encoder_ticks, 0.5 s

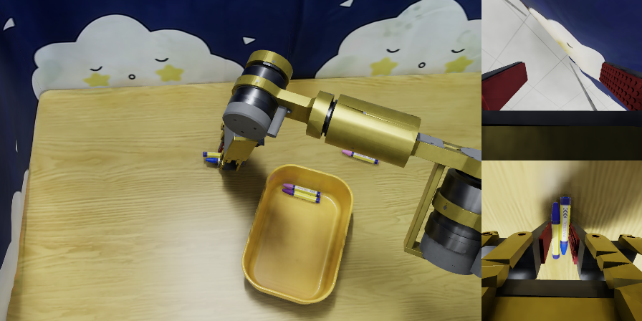R joints -35 113 -163 47 42 -75 -21, 531 35 26, 15 20 -97, -99 5 -14, 22. L joints -152 -63 118 -115 -87 143 -31, 362 437 288, -5 -1 -100, -68 -73 5, 83. Camera 43 26 934, 47 -2 -88, -5 -100 0
1648,3335,198,2587,2530,1195,1805,22,316,1335,3385,735,1053,3676,1699,83

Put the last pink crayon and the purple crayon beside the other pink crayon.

1648,3335,198,2586,2531,1196,1804,34,316,1335,3385,735,1053,3676,1699,83
